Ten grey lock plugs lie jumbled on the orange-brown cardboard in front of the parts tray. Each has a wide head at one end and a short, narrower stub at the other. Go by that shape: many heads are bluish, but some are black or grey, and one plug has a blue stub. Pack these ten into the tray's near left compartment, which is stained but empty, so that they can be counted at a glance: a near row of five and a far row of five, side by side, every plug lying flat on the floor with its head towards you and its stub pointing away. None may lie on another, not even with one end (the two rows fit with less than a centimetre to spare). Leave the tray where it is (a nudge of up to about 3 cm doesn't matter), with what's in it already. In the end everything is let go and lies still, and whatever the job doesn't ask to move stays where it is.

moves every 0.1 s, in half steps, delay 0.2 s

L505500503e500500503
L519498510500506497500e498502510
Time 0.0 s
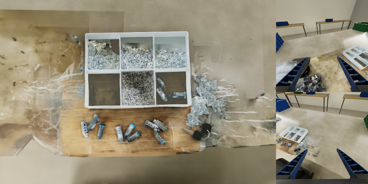C581 R598666265470559575593500538101e596643155 L395668293538526589592501461101e400679186

L542494520502512496500e495504522
L564492528502518496500e492504532
L586488536501524494500e491504543
L604484539501528494500e490504554
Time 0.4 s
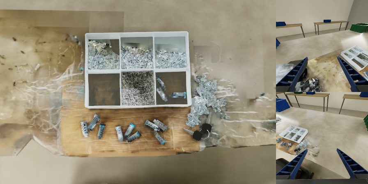C581 R598666265470559575593500538101e596643155 L402668297544524586589499454101e400680190

L623480537501534494500e491502562
L639478531500538497500e490500570
L651474524499542498500e491496577
L661474511498544501500e493492583
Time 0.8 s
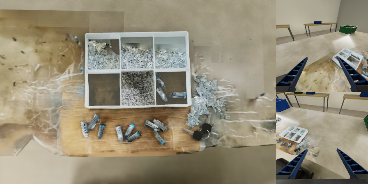C581 R598666265470559575593500538101e596643155 L426664304564522574576495436101e398680201

L665476497498546504500e495486586
L668480482499548508500e498480589
L664486467497548513500e499472591
L656494450495548517500e502464591
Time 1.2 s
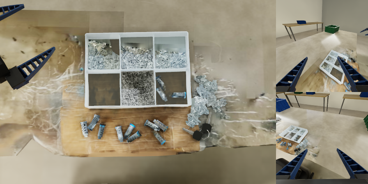C581 R598666265470559575593500538101e596643155 L459659304583525550552494415101e397677218

L643506438496548521500e504458590
L627518428497546528500e507452587
L608528420495542532500e510444585
L588538418498540535500e510440579
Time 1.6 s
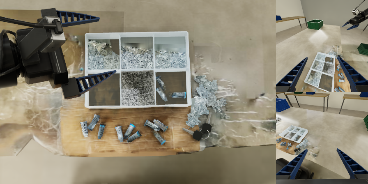C581 R598666265470559575593500538101e596643155 L488661292590539519522496403101e398669236

L565552421499536540500e511434571
L540562426499530542500e513430564
L518566434500526544500e513428557
L499570444501522546500e512426550
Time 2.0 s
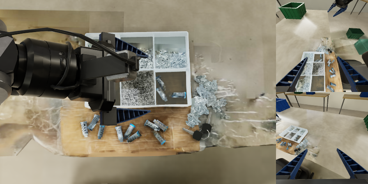C581 R598666265470559575593500538101e596643155 L503672274576565494496495400101e401655252

L477570456504516546500e513426541
L461568468504510546500e511426532
L448562480505508545500e510426528
L438556491507504543500e509428521
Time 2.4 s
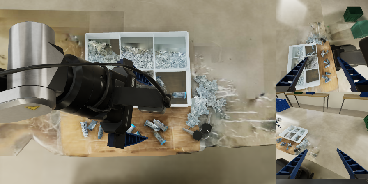C581 R598666265470559575593500538101e596643155 L499685266554583488489494401101e403642259

L432548499507500541500e509432514
L429540504506498539500e508436509
L426532511506496536500e507442505
L428524513507494531500e504448502
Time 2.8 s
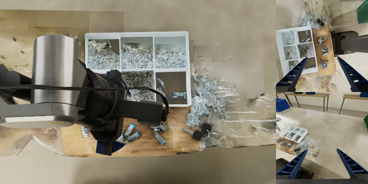C581 R598666265470559575593500538101e596643155 L486695265528596491490494401101e405629263

L433518513507492528500e500452497
L439512514507494525500e503458497
L449506513506494521500e502466496
L458504511504494515500e499474496
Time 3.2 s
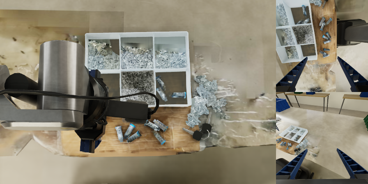C581 R598666265470559575593500538101e596643155 L473699268508600497495497400101e406620263

L468502508503496510500e499480496
L481502505502498506500e497488497
L494500502e499494498
hold
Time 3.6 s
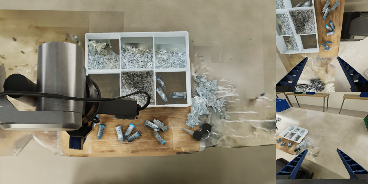C581 R598666265470559575593500538101e596643155 L466699269500600499498499400101e406615263

hold
hold
hold
L525512493500506500460
L551526484500514500460
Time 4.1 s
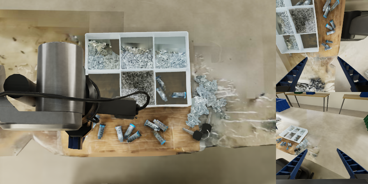C581 R598666265470559575593500538101e596643155 L466699270500600499498499400101e408615264

L565532478500520500460
L563530479500520500460e572490529
L563530482500518500463e577482525
L560530485501518502479
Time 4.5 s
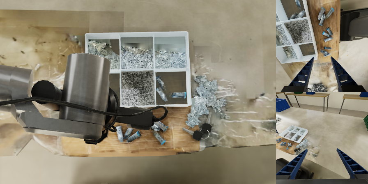C581 R598666265470559575593500538101e596643155 L478705266501600499487499401040e417618268

L560530482501518502494
L563528479500518500500
L556522483500518500500e569500508
L548520486500518500500e562494503
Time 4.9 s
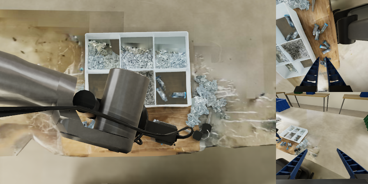C581 R598666265470559575593500538101e596643155 L490711262500600500475500403020e432618272

L536514491501518502500
L531512490500518500500
L528512493500518500500
L528512493500518500500
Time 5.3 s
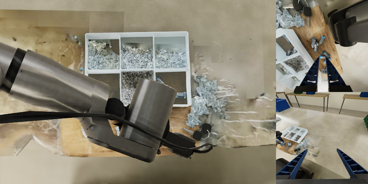C581 R598666265470559575593500538101e596643155 L498714260500600500462500407020e442618273

L525510493500518500500
L522508495500518500500
L517506496500518500500e523494497
L515506496500518500500e520492496
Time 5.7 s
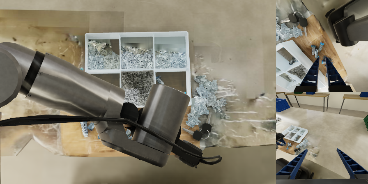C581 R598666265470559575593500538101e596643155 L503716258500600499451499413020e447620273

L510504497500518500500
L510504497500518500500
L510504497500518500500
L512504496500518500500
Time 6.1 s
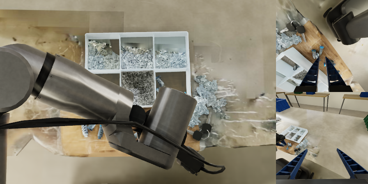C581 R598666265470559575593500538101e596643155 L505717258500600499440499420020e451619272

L512504498500518500500
L512504498500518500500
L507504499500510500500
L509504498500510500500
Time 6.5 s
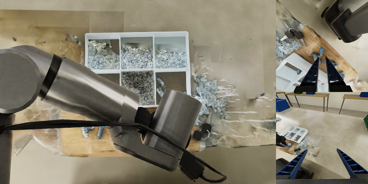C581 R598666265470559575593500538101e596643155 L507718257500600499430499429020e453620272

L510504497500514500500
L507502496500512500500
hold
hold
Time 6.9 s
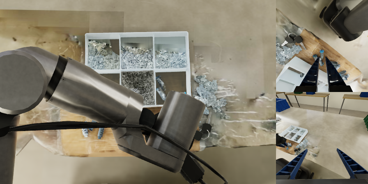C581 R598666265470559575593500538101e596643155 L509718257500600499425499434020e454621272

hold
hold
L501510502
L501518502
L499520498
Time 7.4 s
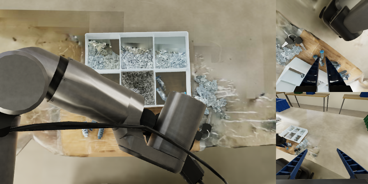C581 R598666265470559575593500538101e596643155 L509719257500600499424500435020e454621272

L499518498
L500516500
L499514498
L499508498500500500488
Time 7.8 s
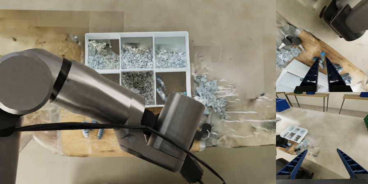C581 R598666265470559575593500538101e596643155 L509722257500600499424499435020e455623272

L499504498500500500488
L499502498500500500494
hold
hold
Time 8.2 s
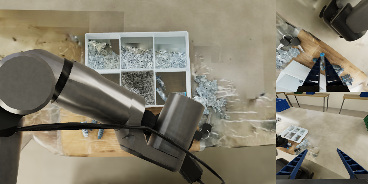C581 R598666265470559575593500538101e596643155 L509723257500600500424500435012e455623272

hold
L496474501500504500504
L494446502500508500500
L490430516502516499500
L484432521502526499500
L487460516500516500500
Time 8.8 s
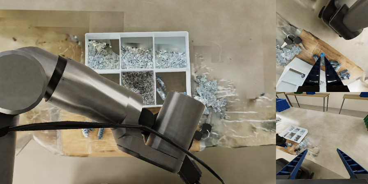C581 R598666265470559575593500538101e596643155 L508715258500600499419499441012e453619272

L497486505
hold
hold
hold
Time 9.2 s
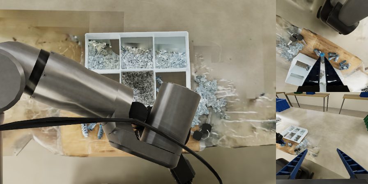C581 R598666265470559575593500538101e596643155 L506710259500600499415499447012e448615272

hold
L477498519500508503500
L453498538497516505500
L460500530497510505500
L460500530497508505500
L449500536496516508500e472484497
L460502530498508507500e482480497
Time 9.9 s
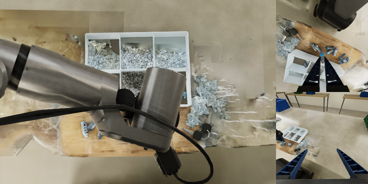C581 R598666265470559575593500538101e596643155 L498710265496600497410495456012e443614272

L463500530499510506500
L451500538498516507500
L458500531497508505500
L460500527497510505500
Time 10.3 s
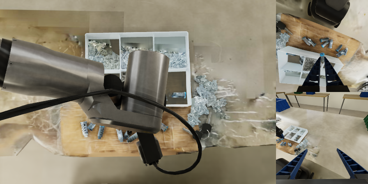C581 R598666265470559575593500538101e596643155 L489710273491600496406490466012e438612272

L449500536496516508500e483484495
L460502530498510507500e491480495
L463500533501510507500
L451498538499518508500
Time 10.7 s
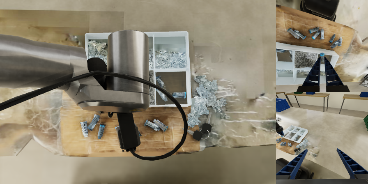C581 R598666265470559575593500538101e596643155 L481710279486599495405485474012e434611271

L450502540498518510500
L461506532498518510500
L475512526499518508500
L483516524500520510500
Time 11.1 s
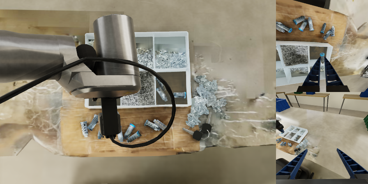C581 R598666265470559575593500538101e596643155 L472710286480598496403479488012e433611271

L491522520500518510500
L494526518499518508500
L494530512499510506500
L495530507
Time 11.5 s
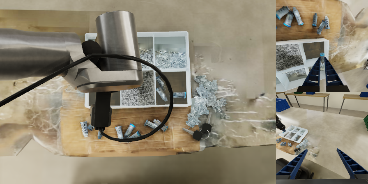C581 R598666265470559575593500538101e596643155 L470714291473596499404473502011e435614272

L498528501
L498524501
L500520503
L500520503
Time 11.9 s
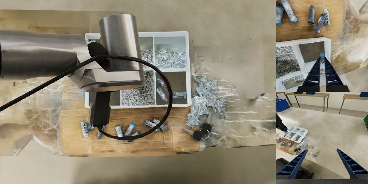C581 R598666265470559575593500538101e596643155 L469719291472596499404472502012e437617273

L501512502500500500514
L500504500
L500502500500500500496
L499502498498500501490
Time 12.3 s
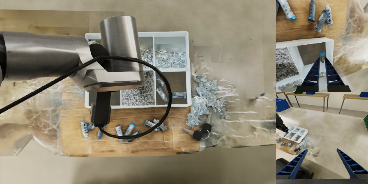C581 R598666265470559575593500538101e596643155 L470721292473596499404473502023e438619273

L499502498498500501494
hold
hold
hold
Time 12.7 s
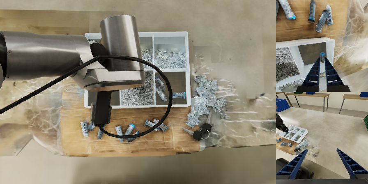C581 R598666265470559575593500538101e596643155 L469721292472596499404472502013e437618273

L503478500501502494500
L506458498501502489500
L512454498501500479500
L515462496502500470500
L515464496502500467500
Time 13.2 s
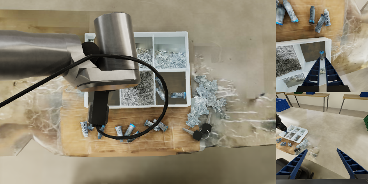C581 R598666265470559575593500538101e596643155 L471715291483598499402483503013e429614271

L513466494502500467500
L507480496500498482500
L502494499
hold
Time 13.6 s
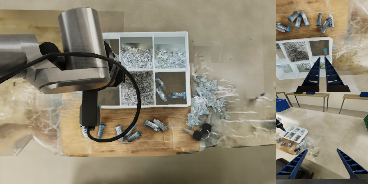C581 R598666265470559575593500538101e596643155 L473710290499600500400499502013e420611268

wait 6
L496500470500508500506
L492500442500514500506
L489498439500516500500
L490498449500516500500
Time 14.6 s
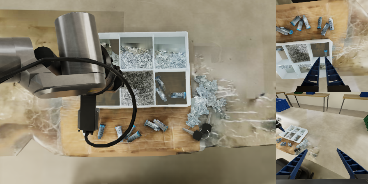C581 R598666265470559575593500538101e596643155 L473710284499600500400500507018e418610267

L493500459500516500500
L493500467500516500500
L494502471502516499500
L494504471502516499500
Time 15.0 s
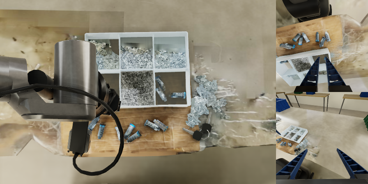C581 R598666265470559575593500538101e596643155 L471710275500600499402500518019e415609266

L494506474500516500500
L494508479500518500500e492514499
L496508485500516500500e493516501
L497508487500516500500
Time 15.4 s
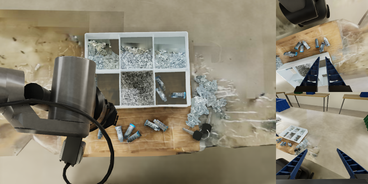C581 R598666265470559575593500538101e596643155 L471711270500600500405500530019e413609265

L497506490501516502500
L497508490500516500500
L497510490498518501500
L497510490498516501500
